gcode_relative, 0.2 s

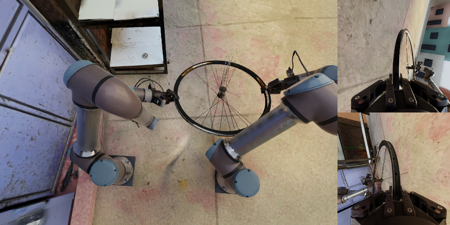R 516 -516 146, -14 86 -49, -17 -50 -85, 25. L 436 11 146, 14 -86 -50, 31 -44 84, 25. Camera 72 -1 1083, 28 5 -96, 6 -100 -4

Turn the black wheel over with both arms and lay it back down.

T1 G91 G1 X-9.9 Y-4.8 Z-27.8 A-0.1 B-3.8 C2.6 S0.0
T2 G91 G1 X-13.4 Y-5.4 Z-27.3 A1.2 B-3.4 C-2.0 S0.2
